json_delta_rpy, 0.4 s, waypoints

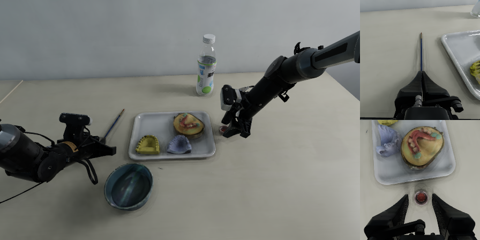R 391 -168 26, 6 46 -89, 99 -13 0, 52. L 355 225 19, 76 -16 -63, -21 -98 0, 3. Camera -7 -18 464, 71 0 -71, -2 -100 -2

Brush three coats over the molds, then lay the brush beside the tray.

{"right": {"position": {"x": -1.3, "y": -14.2, "z": 81.0}, "rotation": {"roll": -0.2, "pitch": 0.0, "yaw": 0.8}, "grip": 0.53}, "left": {"position": {"x": -4.8, "y": 0.5, "z": -5.0}, "rotation": {"roll": 0.4, "pitch": 0.1, "yaw": -0.7}, "grip": 0.26}}
